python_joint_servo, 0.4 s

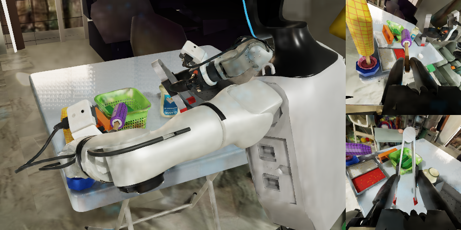R joints -42 -45 8 -32 73 67 -37, 342 -103 147, 83 27 -48, 39 -91 16, 43. L joints -36 91 -47 -3 -96 4 -42, 288 161 138, 48 -81 -35, -67 -59 44, 9. Camera -261 594 571, 58 -66 -48, -75 -66 0
right.servo_j([-0.732, -0.787, 0.145, -0.563, 1.277, 1.164, -0.642])
right.gripper.move(0.043)
left.servo_j([-0.620, 1.596, -0.815, -0.045, -1.672, 0.073, -0.735])
left.gripper.move(0.009)

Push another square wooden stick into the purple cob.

right.servo_j([-0.608, -1.014, 0.015, -0.603, 1.398, 1.274, -0.426])
right.gripper.move(0.041)
left.gripper.move(0.000)
